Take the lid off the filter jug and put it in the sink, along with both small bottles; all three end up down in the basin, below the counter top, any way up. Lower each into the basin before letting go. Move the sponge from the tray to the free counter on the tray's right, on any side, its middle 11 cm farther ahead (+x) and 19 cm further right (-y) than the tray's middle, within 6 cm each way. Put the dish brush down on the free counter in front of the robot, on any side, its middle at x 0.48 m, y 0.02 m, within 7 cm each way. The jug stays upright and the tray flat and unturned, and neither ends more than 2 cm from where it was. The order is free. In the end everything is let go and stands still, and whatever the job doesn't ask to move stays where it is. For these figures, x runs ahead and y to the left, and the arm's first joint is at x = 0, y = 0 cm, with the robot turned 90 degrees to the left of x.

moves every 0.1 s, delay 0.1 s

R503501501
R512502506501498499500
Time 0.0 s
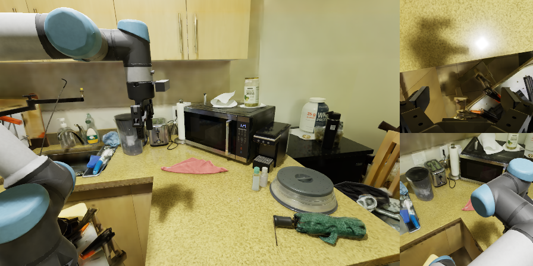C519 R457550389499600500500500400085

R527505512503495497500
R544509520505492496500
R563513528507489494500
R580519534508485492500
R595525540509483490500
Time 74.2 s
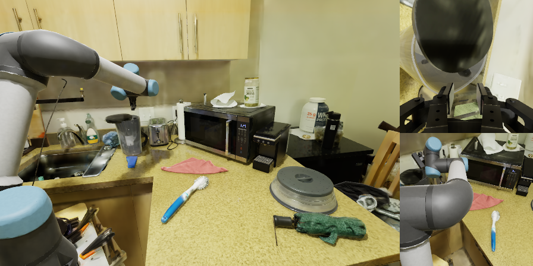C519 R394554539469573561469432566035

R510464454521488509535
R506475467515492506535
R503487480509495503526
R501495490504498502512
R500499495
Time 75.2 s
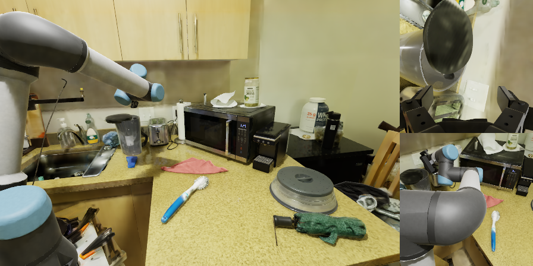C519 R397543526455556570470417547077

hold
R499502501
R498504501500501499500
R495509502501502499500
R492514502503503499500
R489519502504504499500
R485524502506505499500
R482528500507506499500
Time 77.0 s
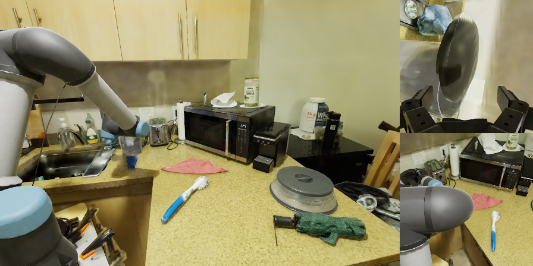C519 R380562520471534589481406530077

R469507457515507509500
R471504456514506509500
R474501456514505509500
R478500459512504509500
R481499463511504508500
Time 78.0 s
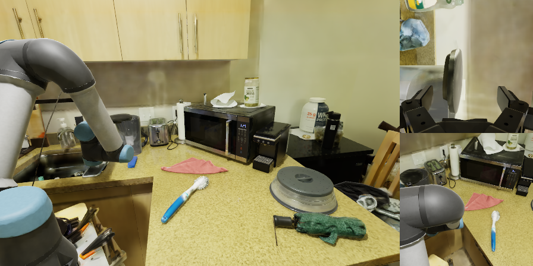C519 R367563499478508597498400507077

R498501497
R498501499
hold
hold
hold
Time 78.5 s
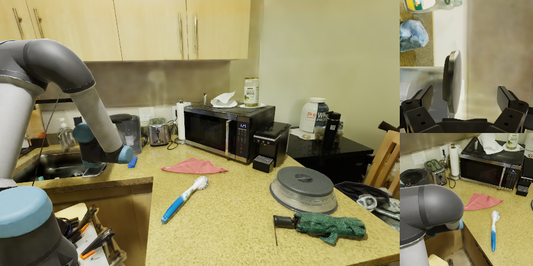C519 R367563498478507597499400507077

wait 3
R500502508
R496507527
R489514551
R481522574
R474528588
R470530588
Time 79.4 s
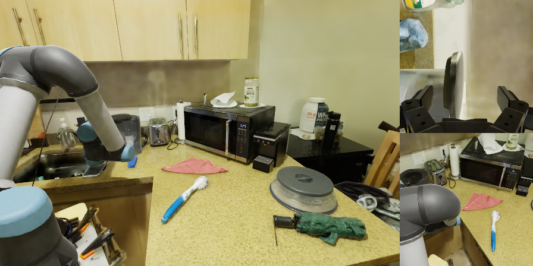C519 R365566508478507597498400507077

R472526573
R479518550
R487511530
R493506516
R497503508
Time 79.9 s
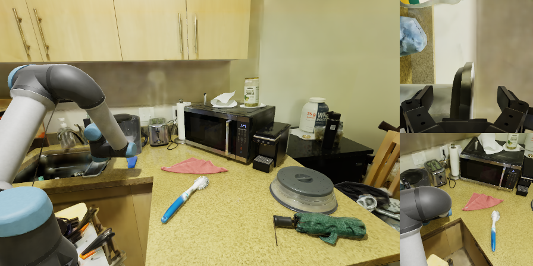C519 R358573528477507597498400507077

R499501504
hold
hold
hold
hold
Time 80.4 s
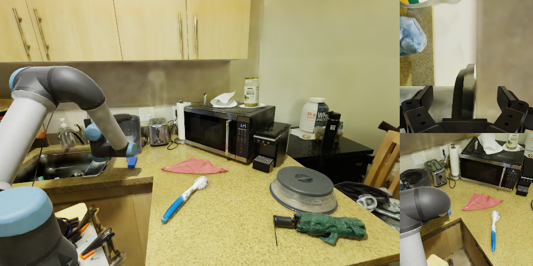C519 R357574530478507597498400507077

R500499499500500500460
R500499499500500500460
R500499499500500500460
hold
R500499499500500500460
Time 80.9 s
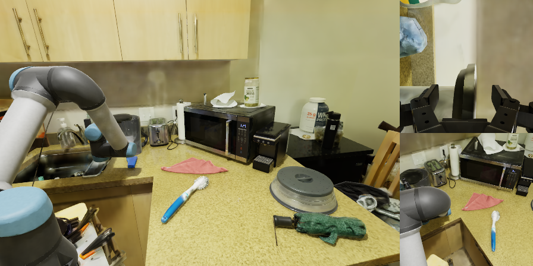C519 R357574530478507597499400507056

R500499499500500500460
R500499500500500500463
R500499500500500500463
R500499500500500500473
R500500500500500500473
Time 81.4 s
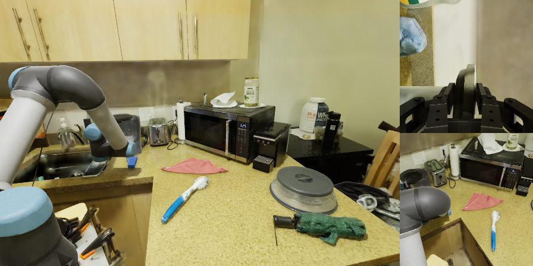C519 R357574529477507597499400507027

R500501500500500500473
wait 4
R499493499
R498484497
R496477496
R495471494
R495475495
R496482496
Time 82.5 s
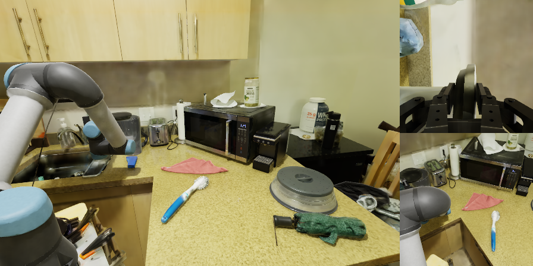C519 R357569529478507597499400507027

R497489498
R498494499
R499496499
R499497499
R499498500
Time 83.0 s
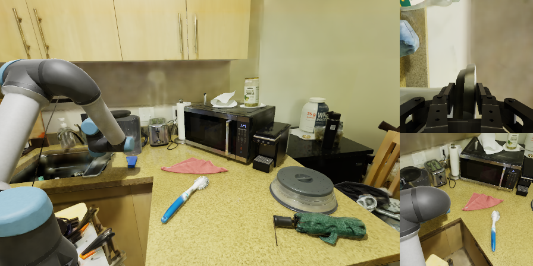C519 R356566528478507597499400507027

hold
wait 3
R493501500499498498490
R474504500496492492490
R450507498493485485490
R429509494491478478490
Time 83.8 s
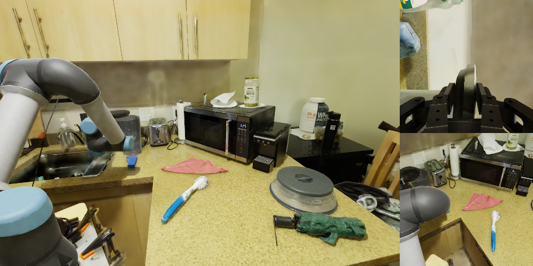C519 R354566528476509597496400508027

R419509490491475476490
R428507488493477479490
R448504490495483485490
R468502493498489491490
R483501496499494495490
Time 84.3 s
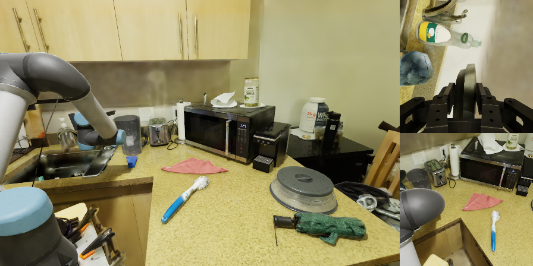C519 R334569526459524588474404514027

R492500498500497498490
R496499500
R498499500
hold
hold
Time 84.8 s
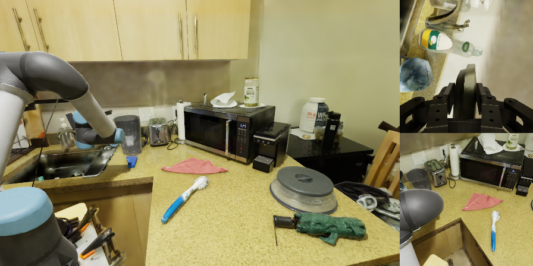C519 R330569525456526586470405513027

hold
R498504501499500499490
R492514503497497497490
R482530506494493494490
R470550507490488491490
R458571507486482488490
R447589505483477486490
R438604499480471485490
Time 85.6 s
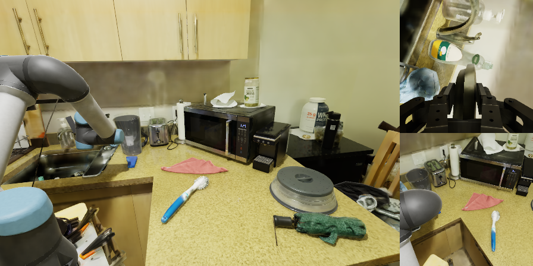C519 R324578527451535580463409516026

R432614492479467486490
R446591490483473489490
R444594483482471491490
R442596475482470493490
R437602467481467495490
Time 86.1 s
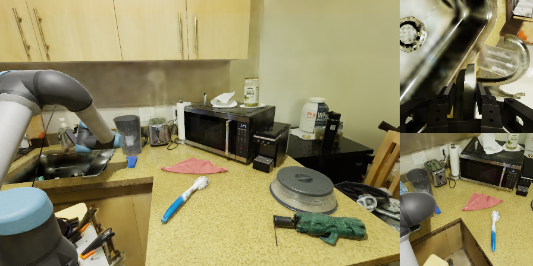C519 R306607526437555554446418519026

R435604459480465497490
R436600453480465499490
R441592450481467501490
R448581451483470503490
R456568455485475504490
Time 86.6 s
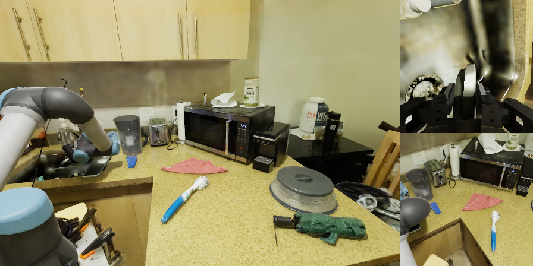C519 R287636515426564518437423514026

R465555461487480505490
R475540471490486504490
R485527480494491503490
R492517488496495501490
R496511493498498501490
